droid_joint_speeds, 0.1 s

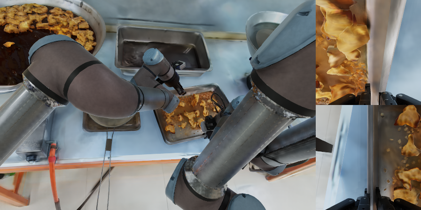R joints 49 -73 151 -173 -84 41, 355 -401 36, 14 1 -99, 98 16 14, 12. L joints 42 -26 69 -165 -115 22, 607 -338 35, 1 -65 -76, 97 18 -14, 13. Camera -9 6 829, 55 -21 -81, -12 -98 17

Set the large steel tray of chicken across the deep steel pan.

[-0.03, -0.23, -0.07, 0.30, 0.02, -0.15, 1.00, -0.01, -0.12, 0.10, -0.02, 0.06, -0.11, 1.00]
